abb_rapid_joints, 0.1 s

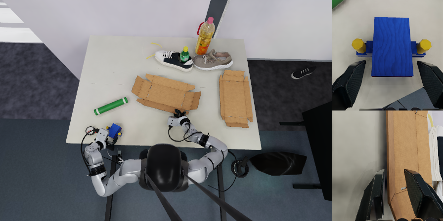R joints -44 -52 62 -22 6 40 0, 341 -50 31, 72 45 -53, 64 -13 76, 25. L joints 29 43 45 -20 -16 40 -64, 174 315 36, 65 -28 -71, -39 -92 1, 72. Camera 14 4 1000, 33 0 -95, 6 -100 2
T_ROB_R: MoveAbsJ [-44.0,-51.8,62.3,-21.5,6.1,40.1,-0.2], vmax, fine, tool0;
T_ROB_R: g_MoveTo 25.3;
T_ROB_L: MoveAbsJ [29.0,43.0,44.7,-19.9,-15.7,39.5,-64.1], vmax, fine, tool0;
T_ROB_L: g_MoveTo 71.7;

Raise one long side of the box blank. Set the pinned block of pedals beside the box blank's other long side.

T_ROB_R: MoveAbsJ [-44.1,-51.6,62.2,-21.6,6.2,40.8,-0.2], vmax, fine, tool0;
T_ROB_R: g_MoveTo 23.9;
T_ROB_L: MoveAbsJ [28.9,43.0,44.6,-20.1,-15.5,39.5,-64.1], vmax, fine, tool0;
T_ROB_L: g_MoveTo 72.3;
